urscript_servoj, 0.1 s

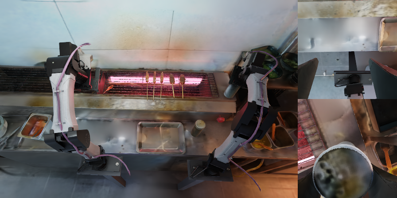R joints -21 103 97 -45 -1 -1, 429 -448 354, 60 -20 -77, -32 -95 0, 60. L joints 11 85 110 -87 6 10, 272 332 463, 47 -1 -88, -1 -100 1, 87. Camera -176 30 1063, 56 2 -83, 4 -100 0
servoj([-0.3629, 1.8040, 1.6929, -0.7772, -0.0213, -0.0225]) # right
rq_move(79) # right
servoj([0.1904, 1.4795, 1.9130, -1.5238, 0.0975, 0.1743]) # left
rq_move(0) # left

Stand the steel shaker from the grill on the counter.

servoj([-0.4000, 1.6235, 1.5223, -0.7494, -0.0601, -0.0723]) # right
rq_move(199) # right
